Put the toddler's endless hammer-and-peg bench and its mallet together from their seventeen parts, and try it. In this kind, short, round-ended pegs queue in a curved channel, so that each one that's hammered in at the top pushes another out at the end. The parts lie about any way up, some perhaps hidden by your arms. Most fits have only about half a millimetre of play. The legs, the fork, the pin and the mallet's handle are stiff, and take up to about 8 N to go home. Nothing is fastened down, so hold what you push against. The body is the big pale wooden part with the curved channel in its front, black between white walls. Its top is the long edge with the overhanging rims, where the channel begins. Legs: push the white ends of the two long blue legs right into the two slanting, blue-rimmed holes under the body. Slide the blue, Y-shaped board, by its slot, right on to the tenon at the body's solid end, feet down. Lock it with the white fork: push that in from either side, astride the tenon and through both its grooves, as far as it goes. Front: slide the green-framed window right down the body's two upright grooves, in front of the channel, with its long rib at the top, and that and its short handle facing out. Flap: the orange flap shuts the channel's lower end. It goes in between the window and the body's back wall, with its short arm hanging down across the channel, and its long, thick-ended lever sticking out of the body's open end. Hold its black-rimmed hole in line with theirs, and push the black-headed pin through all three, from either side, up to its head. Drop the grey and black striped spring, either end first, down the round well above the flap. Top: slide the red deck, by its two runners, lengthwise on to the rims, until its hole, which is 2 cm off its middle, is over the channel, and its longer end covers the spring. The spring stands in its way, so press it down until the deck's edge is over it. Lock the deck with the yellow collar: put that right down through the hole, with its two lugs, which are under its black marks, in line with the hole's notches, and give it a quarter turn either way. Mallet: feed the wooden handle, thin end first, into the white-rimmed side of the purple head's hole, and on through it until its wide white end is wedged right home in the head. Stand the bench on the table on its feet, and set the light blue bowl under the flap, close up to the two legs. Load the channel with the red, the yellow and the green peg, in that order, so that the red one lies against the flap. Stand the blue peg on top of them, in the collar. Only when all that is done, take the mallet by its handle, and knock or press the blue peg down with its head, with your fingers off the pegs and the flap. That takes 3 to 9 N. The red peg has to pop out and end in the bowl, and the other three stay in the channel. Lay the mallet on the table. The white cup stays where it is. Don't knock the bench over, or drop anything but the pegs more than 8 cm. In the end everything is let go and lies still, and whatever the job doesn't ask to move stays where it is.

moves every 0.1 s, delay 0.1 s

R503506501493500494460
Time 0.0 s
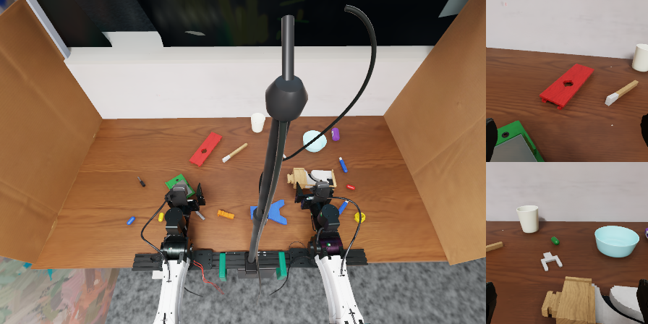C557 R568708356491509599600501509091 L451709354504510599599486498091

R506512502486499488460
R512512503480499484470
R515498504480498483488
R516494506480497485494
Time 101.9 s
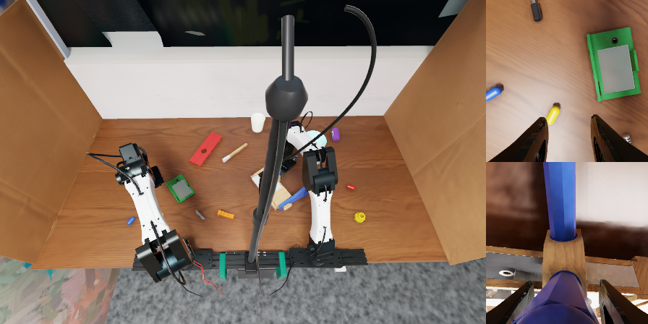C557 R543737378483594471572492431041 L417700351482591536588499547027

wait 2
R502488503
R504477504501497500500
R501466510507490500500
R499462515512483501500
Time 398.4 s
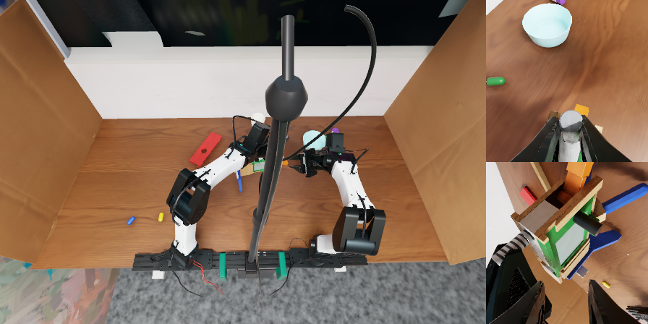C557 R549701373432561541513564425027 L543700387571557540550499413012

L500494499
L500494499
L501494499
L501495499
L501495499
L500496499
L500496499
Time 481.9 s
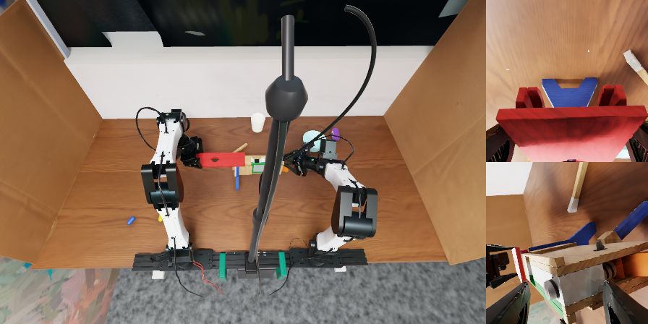C557 R545711382420544541539590482046 L461710383536593501499499600067

R492497497500497502500 L544496498498501488500
R491497496500497503500 L543496499498501486500
R491496496500497503500 L542495499498502484500
R491496495499496503500 L542495499498502483500
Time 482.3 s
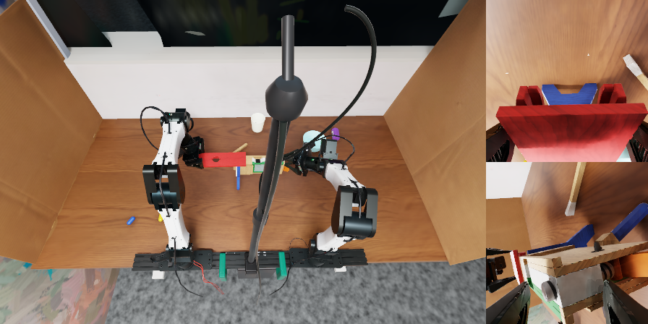C557 R546712383421544542540590482046 L462710383533595501498499600066

R490496495499496503500 L542495499498502483500
R490496495499496503500 L542495499498502483500
R490496495499496503500 L542495499498502483500
R490496495499496503500 L542495499498502483500
R490496495499496503500 L542495499498502483500
R490496495499496503500 L542495499498502483500
R490496495499496503500 L542495499498502483500
R490496495499496503500 L542495499498502483500
R490496495499496503500 L542495499498502483500
R490496495499496503500 L500500500500500500500
R490496495499496503500
R490496495499496503500 L502500500
R492496496500497503500 L504500500
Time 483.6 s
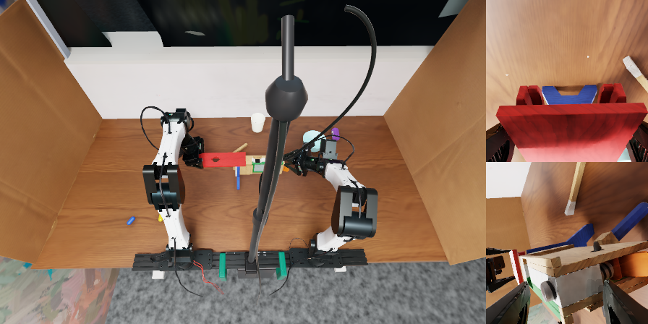C557 R545712382421544541540590481046 L461710383531595502498499600066

R493496497500497503500 L504500500
R494496497500497503500 L505500500
R494496497500497503500 L505500500
R495497498500498502500 L504499500
R496497499500499501500 L503497500
R496497499 L503496500
R496497499 L502494500
R496497499 L502494501
R496497499 L502494502
R496497499 L502494502
R496497499 L503494502
R497497499 L503494502
R497497499 L503494502
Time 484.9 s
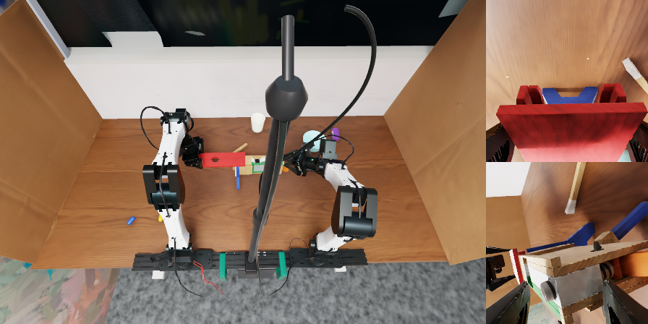C557 R545712382420544541540590482046 L461710383531595502499499600066

R497497499 L503495502
R499497500 L503495502
R502497502 L504497503
R502498502 L504497503
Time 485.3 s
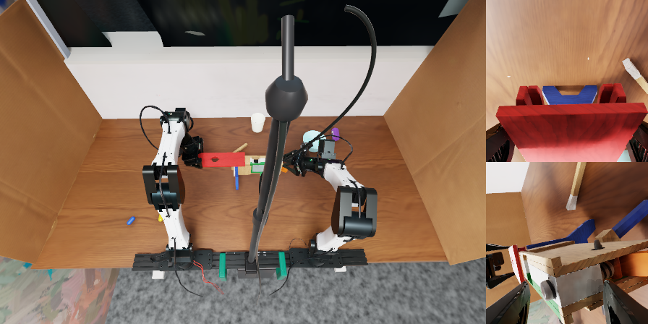C557 R543712381419544539540590482046 L461709383530595502499499600066

R501498502 L504498502
R501498502 L503499502
R501498501 L503499501
R501498501 L503500501
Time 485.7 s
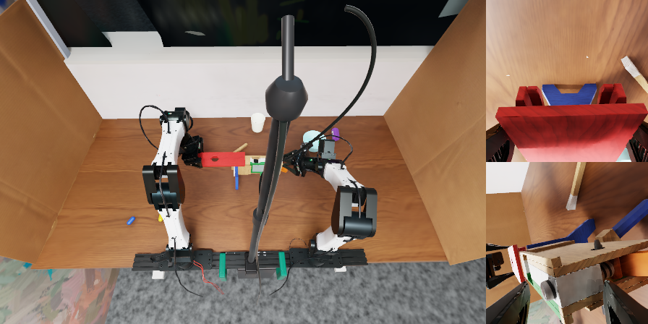C557 R543712381419544539540590481047 L461709383531595502499498600066

R501498501 L503499501
R501498501 L503500500
R501498501 L503500500
R501498501 L502500499
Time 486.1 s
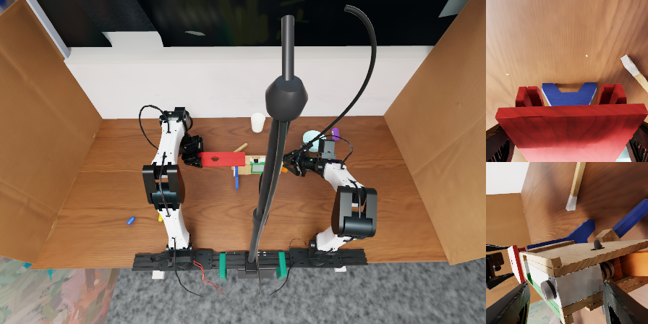C557 R544712382420544540540590481047 L461709383532595502499498600066

R501498500 L502500499
R501498500 L502500499
R501498500 L502500499
hold
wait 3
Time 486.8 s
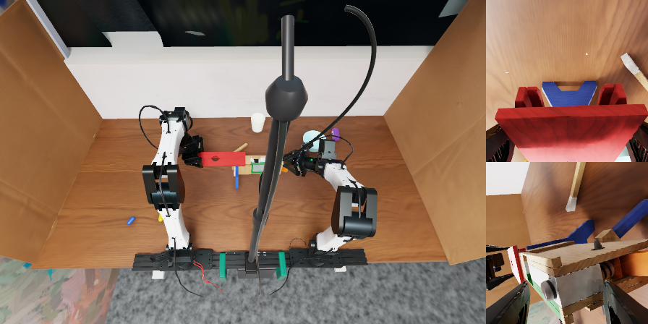C557 R544712382420544540540590481047 L461709383533594502499499600066

R499498500 L502500501499501502500
L503500502499502503500
L504500504
R499498500 L505501504500502502500
R498498499 L507501503
R498498499 L509501503501501501500
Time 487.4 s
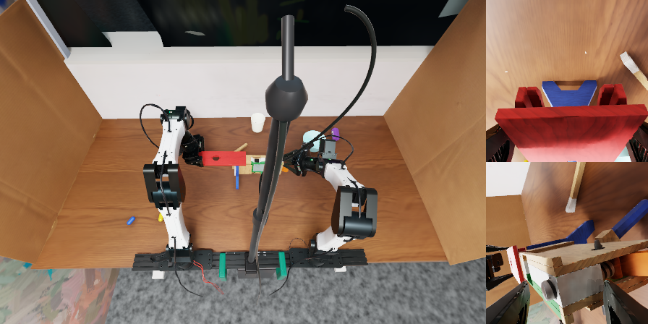C557 R544712382420544541540590481047 L462708384532595501500499600066

R498498499 L512501502
R497498499 L515501501
R496498499 L518501501
R495498498 L520501501
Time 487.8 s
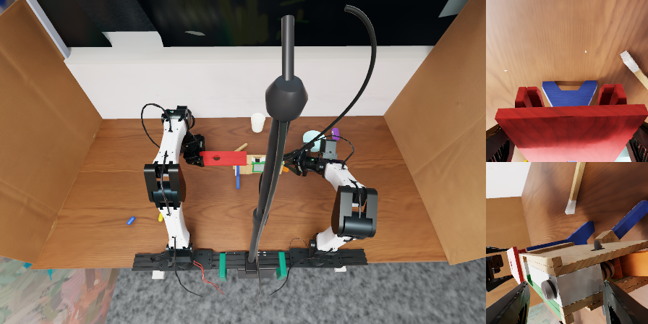C557 R545711382420544541540590481047 L464708384532595501499499600066

R495499498 L519501500
R495499498 L514501501
R496499498 L512502501
R496499498 L512502501
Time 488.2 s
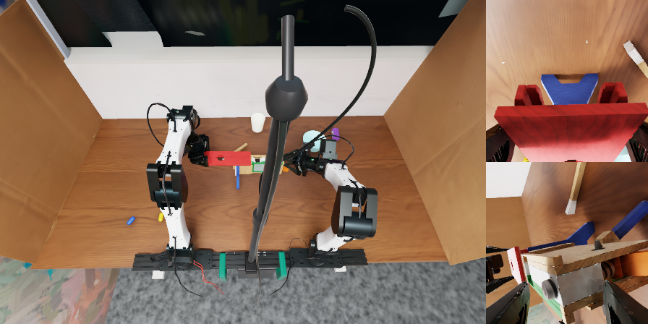C557 R545711382420544541540590481047 L468708384532595501500499600066

R495499498 L508502501
R496499498 L506502501
R496499498 L505502501
R496499498 L504502501
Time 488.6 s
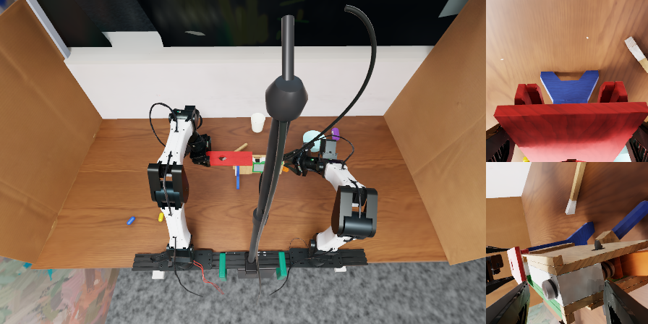C557 R545711382420544541540590481047 L469708384533595501500499600066

R496499498 L504502501
R496499498 L504502501
R496499498 L503502501
R496499498 L503502501
R496499498 L502502501
R496499498 L502502501
R496499498 L502502501
R496499498 L502502501
R496499498 L502502501
R496499498 L502502501
R496499498 L502502501
R496499498 L502502501
R496499498 L502502501
R496499498 L504502501
R496499498 L506502500500501503500
R496499498 L510502500
R496499498 L513501501500500502500
R497499498 L515501501
R498499499 L513501502
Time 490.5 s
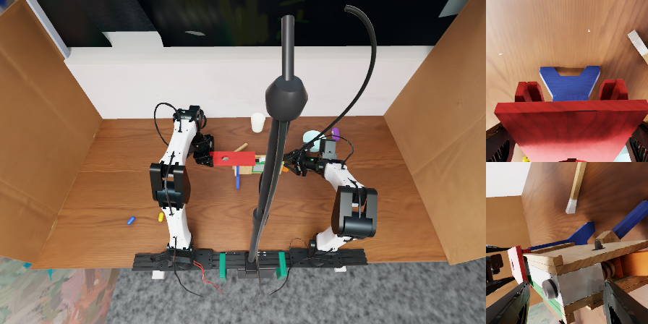C557 R544711382420544541540590481047 L473708384532595500499500600066

R498499499 L516501502
R498499499 L518500502
L516500503
R502500501 L511500505
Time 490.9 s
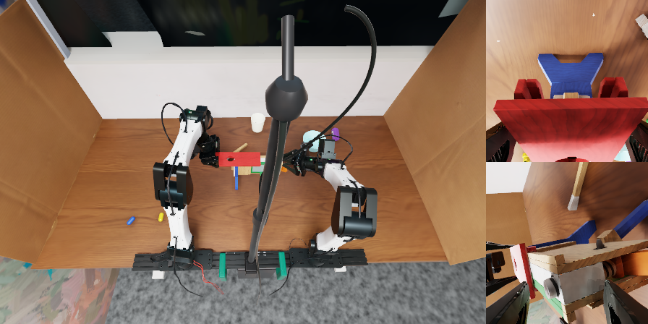C557 R542711381418542538539591483047 L480708383534594499500502600067

R506502503500503498500 L506500506503500503500
R507503503500503497500 L503500506503500503500
R506503503500503497500 L503500506503500504500
R506502503500503498500 L502500506503500504500
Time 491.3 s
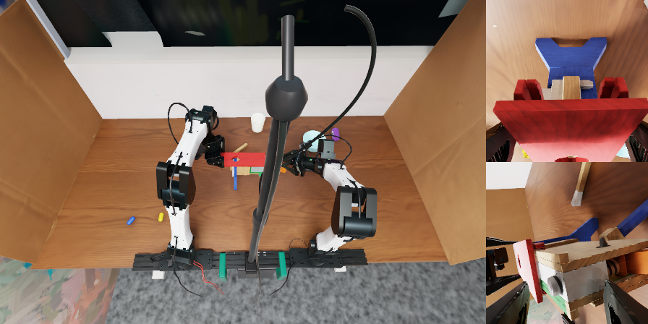C557 R542710381418542538538591483047 L484708383535594498499502600066

R505502503500503498500 L500500507503500504500
R505502503 L496501507503501504500
R504502502 L494501507503501504500
R503502502 L492501507503501504500
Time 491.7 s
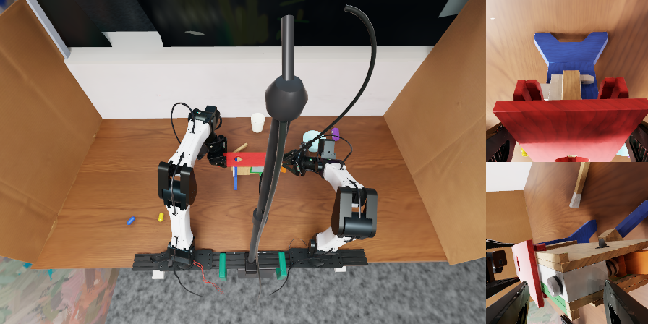C557 R543711381418543539539590482047 L486708382535594498499502600066

R503502502 L492501507503501504500
R503502502 L492501507503501504500
R503502501 L491501506503501504500
R503502501 L490501506503501504500
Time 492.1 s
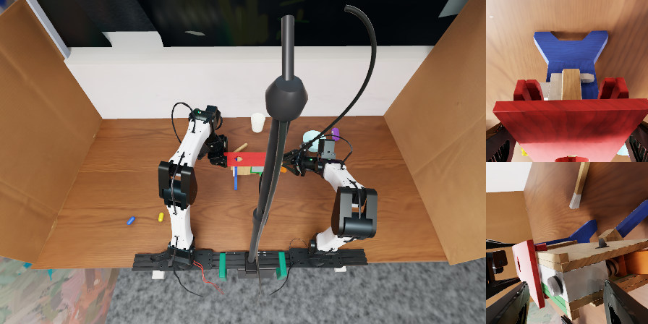C557 R543710381419543539539590482047 L486708383535594498499502600066

R502502501 L490501505503501504500
R501503501 L491501505503500504500
R501503501 L492501503502500504500
R502503500 L493501502501499504500
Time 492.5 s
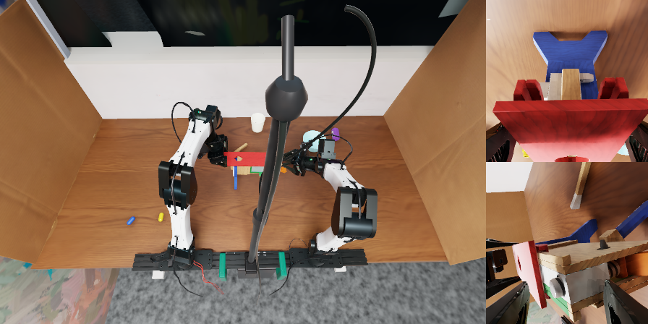C557 R543710381419543540539590483047 L486708384535594499501500600066

R502503500 L493501502501499503500
R501503500 L494501501
R500503499 L495501501
R500502499 L495501501
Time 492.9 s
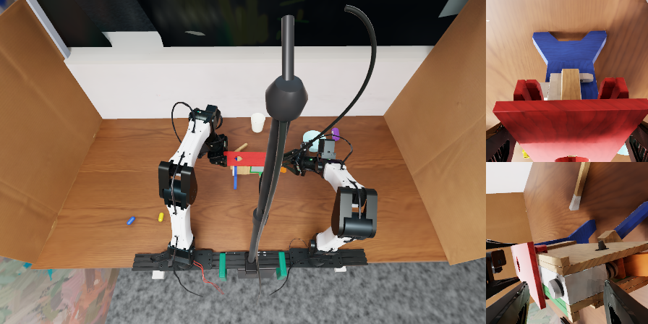C557 R543710382419543540539590482047 L486708384534594500501500600066

R500502499 L495501501
L495501501
L495501501
L495501500
L496501500
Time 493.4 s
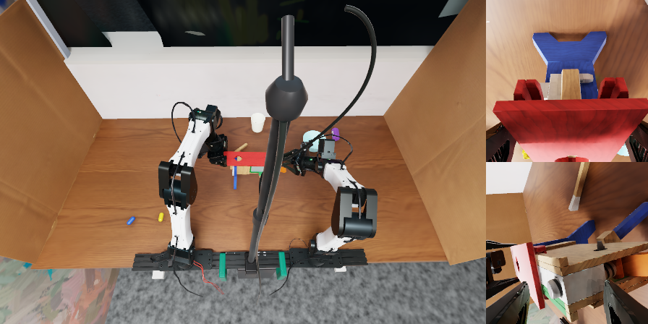C557 R543710382419543540540590482047 L486708384534594500501500600066

L496501500
L497501500
L498501499
L499501499
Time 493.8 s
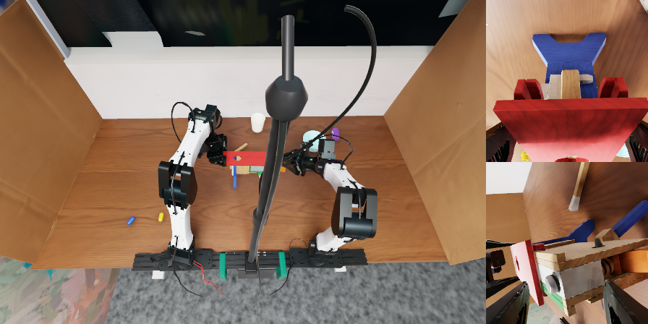C557 R543710382419543540540590482047 L485708384533594500501499600066

L499500498
hold
hold
L501500498
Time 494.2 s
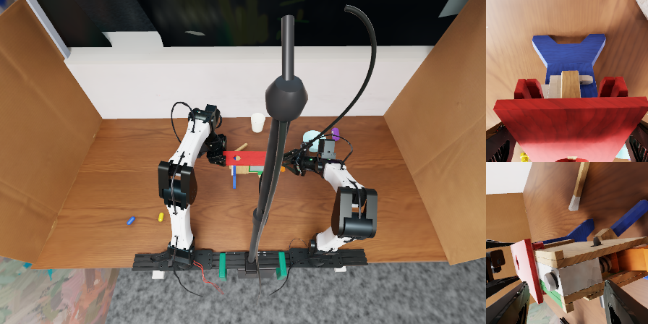C557 R543711382419543540540590482047 L485708384532595500500499600066

L501500498
L501499498
L502499498
L502499498
L496501500
L490502501499501500500
L496502501
L504501501500502500500
L511501500
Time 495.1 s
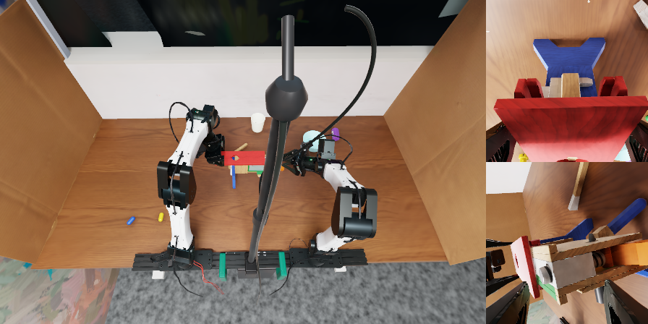C557 R543711382419543540540590482047 L483709385532595501499500600066

L516501500
L519501500
L523501501
L525501501500503498500
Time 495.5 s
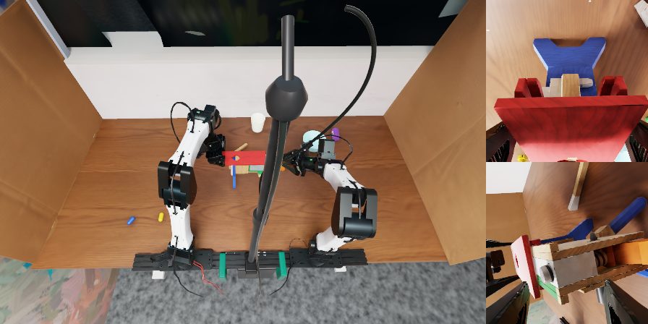C557 R543711382419543540540590482047 L485708384530595501498499600066

L526501501500503497500
L525502501499503497500
L525501502499503496500
L522502502499503496500
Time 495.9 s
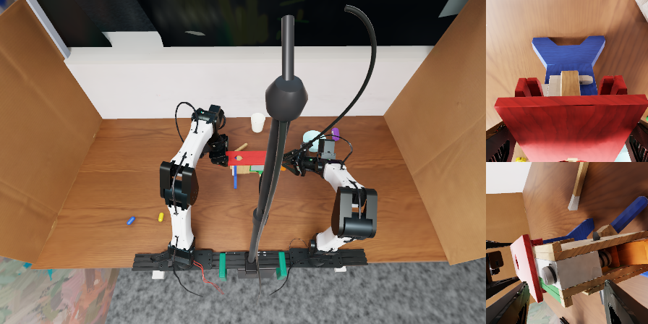C557 R543711382419543540540590482047 L487708384529596502498498600066

L520503502499503496500
L518503502499503496500
L518503502499504495500
L518503502499504495500
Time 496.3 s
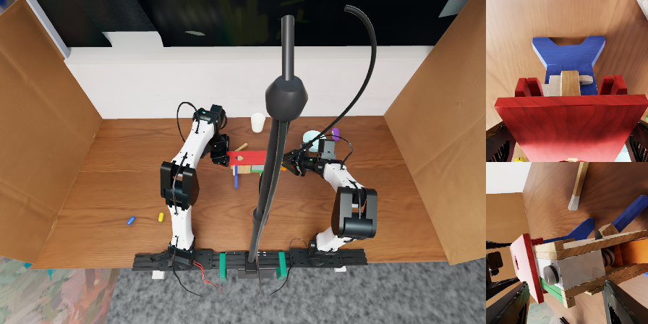C557 R543711382419543540540590482047 L488708384529596502498498600066

L518503502499504495500
L517503502499504496500
L515503501499503496500
L513502499499503496500
R498499499 L511502498498502497500
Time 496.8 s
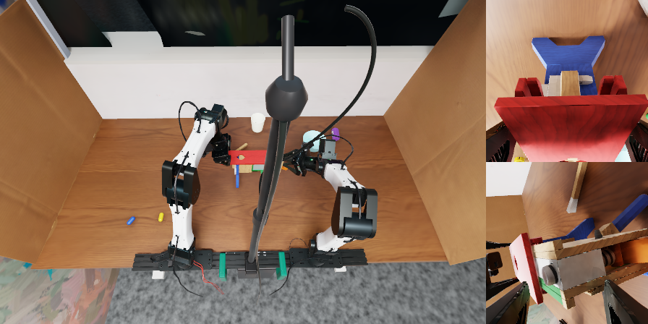C557 R544711382420544541540590482047 L489708385529596502499498600066

R498499499 L511502498498502497500
R498499499 L510502498499502497500
R497499499 L508501497499502497500
R497499499 L508501496498502497500
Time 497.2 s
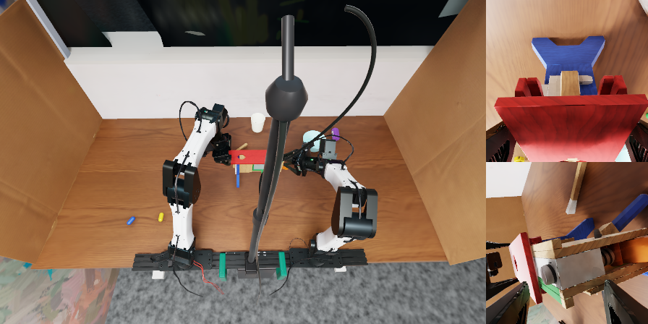C557 R544711382420544541540590481047 L489708386529596502499498600066

R497499499 L508501496499502497500
R497499499 L508501496499502497500
R497499499 L508501496498502497500
R497499499 L508501496498502497500
R497499499 L508501496499502497500
R497499499 L508501496499502497500
R497499499 L508501496498502497500
R497499499 L508501496498502497500
R497499499 L507500498499501497500
R497499499 L505498500500500498500
R498499499 L505498500499500498522
R498499499 L505498500499500498522
L500499498499500499513
R507502503 L489499500499497502500
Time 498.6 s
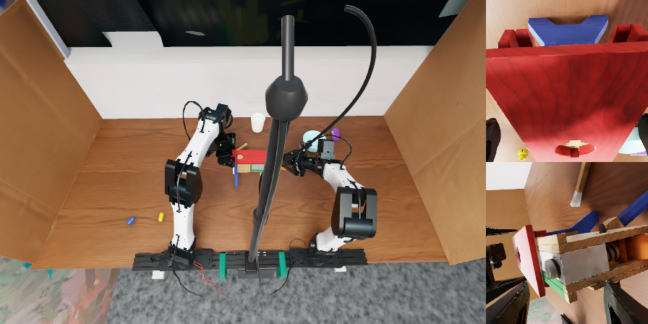C557 R542710381418542538539591483047 L495708386534594501502498600087

R507502504 L485500501500497503500
R507502503 L487500500500497503500
R511502504501502498500 L472491499501503503500
R514501504502502498500 L459482497503509502500
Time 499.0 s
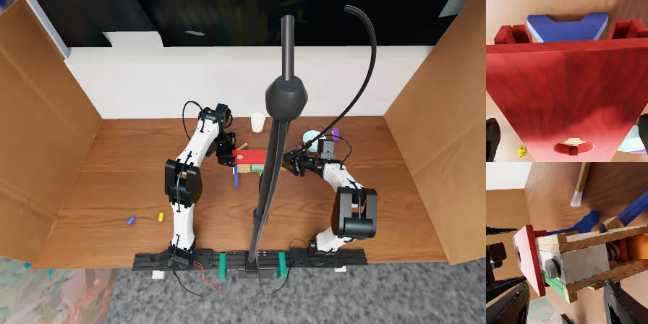C557 R542711381418543538539591482047 L493708385534594500501500600087

R513500507503500499500 L458478502512521499500
R512498512503499499500 L465477507521531497500
R510496515502499499500 L478482502526537496500
R510492519503499499500 L487489498527540496500
